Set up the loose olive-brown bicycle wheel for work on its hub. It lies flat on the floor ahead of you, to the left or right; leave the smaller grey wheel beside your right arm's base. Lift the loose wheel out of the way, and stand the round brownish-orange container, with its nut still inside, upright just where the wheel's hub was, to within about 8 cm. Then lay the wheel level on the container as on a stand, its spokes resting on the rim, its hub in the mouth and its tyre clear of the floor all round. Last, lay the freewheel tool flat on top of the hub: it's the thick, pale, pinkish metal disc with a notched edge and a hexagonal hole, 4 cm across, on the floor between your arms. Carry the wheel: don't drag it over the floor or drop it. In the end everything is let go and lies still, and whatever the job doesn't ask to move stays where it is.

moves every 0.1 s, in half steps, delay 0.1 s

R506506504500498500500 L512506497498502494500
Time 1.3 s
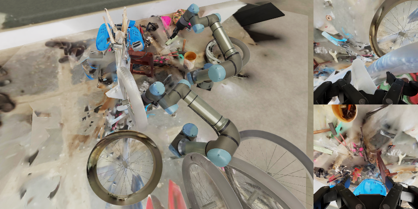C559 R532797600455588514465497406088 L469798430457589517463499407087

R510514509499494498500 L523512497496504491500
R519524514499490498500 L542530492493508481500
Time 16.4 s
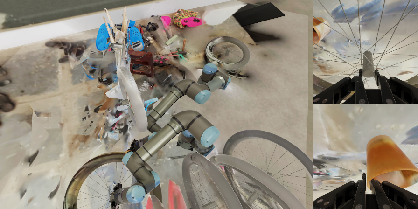C559 R449873376435576496500495400011 L436822292446584504493500400032

R503504501499500498531
R503504501499500498531
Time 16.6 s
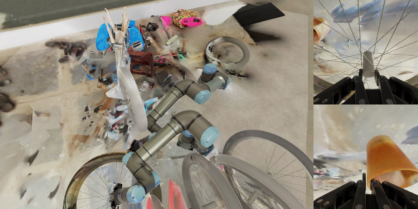C559 R450874376436577495500494400023 L436822292446584504493500400032

R498496501500500500520
R505480502500500500507
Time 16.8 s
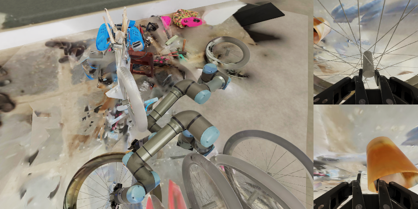C559 R450874376436577495500494400042 L436822292446584504493500400032

R512464502
R526438505
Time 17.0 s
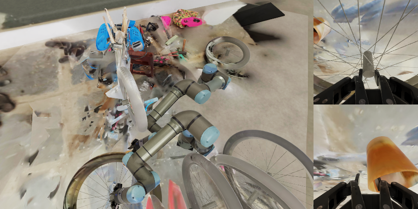C559 R450871377436577496500495400042 L436822292446584504493500400032

R536424503
R552430533501498502500 L507504508
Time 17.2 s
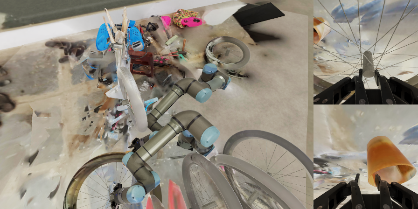C559 R453865377436577496500495400042 L436822292446584504493500400032

R561448562501494502500 L514510518
R569482597501490504500 L529520534
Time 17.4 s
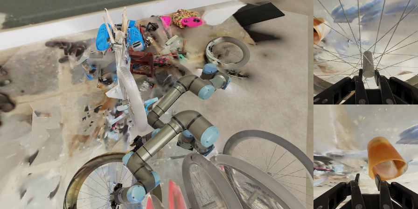C559 R459861382436577495502495400042 L438823294446584504493500400032

R567502609501490502500 L537524543
R568520621501490504500 L552534559
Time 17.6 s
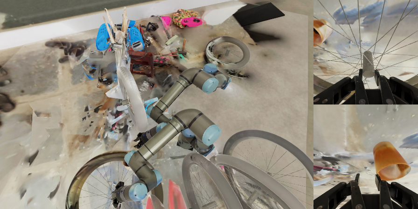C559 R465861392435576494505496400042 L441825297446584504493500400032

R571518624501488504500 L559540567
R573518628501486508500 L568548583
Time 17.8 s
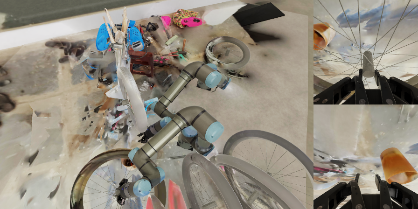C559 R471863403435575492508497400042 L446829303446584504493500400032

R576518629501486508500 L571548590
R576518629499488509508 L565546603
